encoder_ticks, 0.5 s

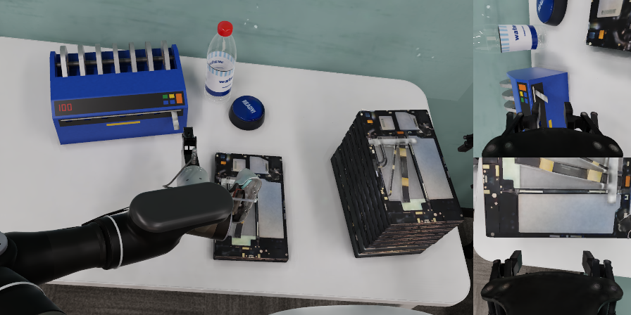R joints 129 70 -131 -90 24 11 77, 417 -365 221, 6 21 -98, 100 5 8, 70. L joints -58 41 94 -104 22 63 -15, 528 157 109, 86 4 -52, -52 1 -86, 29. Camera -4 206 932, 52 -15 -84, -7 -99 13
3511,2843,563,1019,2318,2168,2926,70,1385,2519,3123,863,2303,2761,1878,29

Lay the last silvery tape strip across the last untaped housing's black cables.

3511,2843,563,1019,2319,2168,2926,70,1449,2465,3057,962,2295,2766,1914,30
